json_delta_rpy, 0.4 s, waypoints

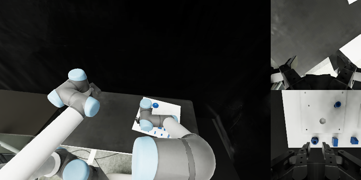R 357 -112 69, -1 0 -100, -27 -96 1, 27. L 336 247 307, 3 0 -100, -68 -74 -2, 85. Camera -127 -43 964, 70 1 -71, 3 -100 3

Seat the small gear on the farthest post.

{"right": {"position": {"x": 1.5, "y": 2.3, "z": -13.7}, "rotation": {"roll": 0.1, "pitch": -0.2, "yaw": 0.0}}, "left": {"position": {"x": 0.0, "y": 0.0, "z": -0.1}}}
